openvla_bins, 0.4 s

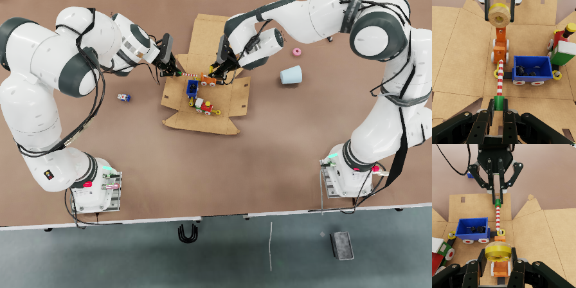R -17 -319 1195, -67 13 73, 14 -94 31, 40. L -175 -323 1233, 56 32 77, -13 95 -30, 16. Camera 1139, -1 -31 -95

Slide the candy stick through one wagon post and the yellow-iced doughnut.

128 128 128 128 128 128 116 129 128 128 128 128 128 1
